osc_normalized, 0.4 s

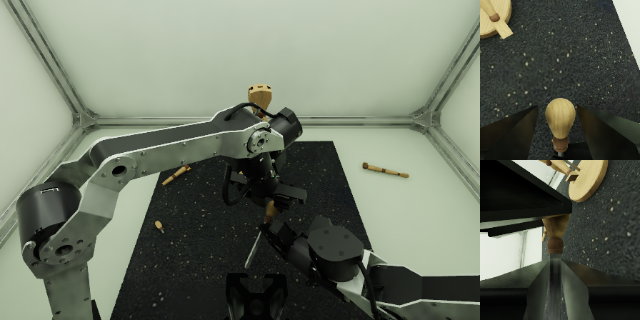R 210 -25 123, 68 63 -38, -5 -47 -88, 11. L 261 -44 134, 6 -26 -96, -46 -86 20, 42. Camera -44 9 591, 70 4 -71, 3 -100 -3

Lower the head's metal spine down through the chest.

[-0.003, 0.002, -0.002, 0.000, 0.000, 0.000, 0.99, -0.004, -0.006, 0.000, -0.005, 0.005, -0.003, 0.67]
